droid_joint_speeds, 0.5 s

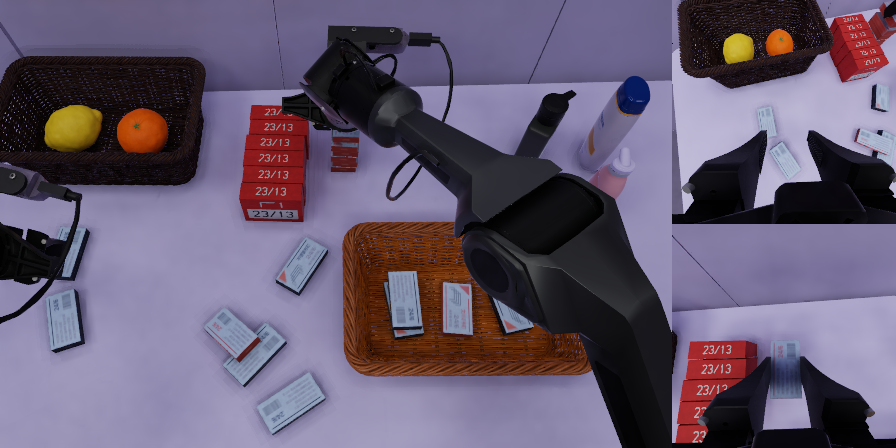R joints 34 142 -123 -27 53 47, 525 -40 89, 51 -3 -86, -5 -100 0, 35. L joints 16 83 -36 -45 28 68, 305 321 135, 48 -15 -86, -29 -96 1, 54. Camera 32 -19 685, 47 -1 -88, -1 -100 0

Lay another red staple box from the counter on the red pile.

[0.00, 0.00, 0.00, 0.00, 0.00, 0.00, 0.67, 0.00, 0.00, 0.00, 0.00, 0.00, 0.00, 0.46]
